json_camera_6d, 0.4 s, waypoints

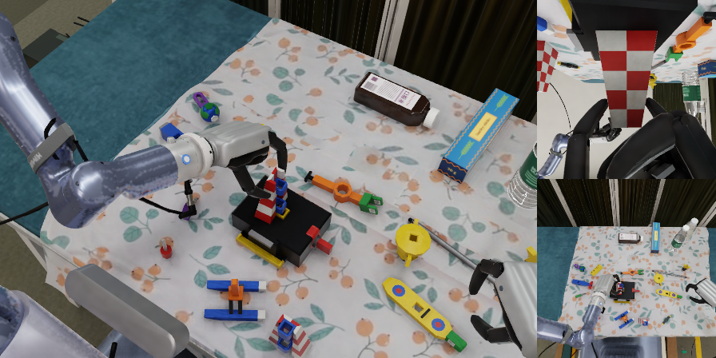R 255 155 685, -58 22 79, 7 -95 31, 24, tips -36 71 128, -36 118 134, -33 84 80, -50 84 71, -68 90 65. L 8 7 855, 76 62 18, 48 -73 49, 38, tips 46 62 130, 50 122 137, 39 83 80, 54 84 68, 70 91 59. Camera 822, 0 -57 -82
{"right": {"position": [0.255, 0.155, 0.685], "rotation": [-0.814, -0.231, -0.532, 0.066, -0.948, 0.310], "gripper": 0.024, "thumb": [-0.036, 0.071, 0.128], "index": [-0.036, 0.118, 0.134], "middle": [-0.033, 0.084, 0.080], "ring": [-0.050, 0.084, 0.071], "little": [-0.068, 0.090, 0.065]}, "left": {"position": [0.008, 0.007, 0.855], "rotation": [-0.436, 0.294, 0.851, 0.477, -0.727, 0.495], "gripper": 0.038, "thumb": [0.046, 0.062, 0.130], "index": [0.050, 0.122, 0.137], "middle": [0.039, 0.083, 0.080], "ring": [0.054, 0.084, 0.068], "little": [0.070, 0.091, 0.059]}}

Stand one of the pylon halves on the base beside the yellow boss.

{"right": {"position": [0.255, 0.155, 0.685], "rotation": [-0.815, -0.232, -0.532, 0.067, -0.948, 0.311], "gripper": 0.031, "thumb": [-0.036, 0.071, 0.128], "index": [-0.036, 0.118, 0.134], "middle": [-0.033, 0.084, 0.080], "ring": [-0.050, 0.084, 0.071], "little": [-0.068, 0.090, 0.065]}, "left": {"position": [0.012, 0.008, 0.853], "rotation": [-0.407, 0.256, 0.877, 0.571, -0.678, 0.463], "gripper": 0.000, "thumb": [0.046, 0.062, 0.130], "index": [0.050, 0.121, 0.137], "middle": [0.039, 0.083, 0.080], "ring": [0.054, 0.084, 0.068], "little": [0.070, 0.091, 0.059]}}
